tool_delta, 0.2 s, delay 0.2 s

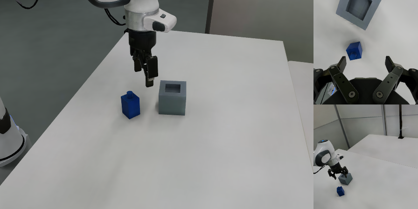R -42 459 726, -1 100 1, 41 2 -91, 88. Camera 617, 0 61 79, 100 0 0

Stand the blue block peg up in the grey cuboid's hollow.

R470449549499501474500
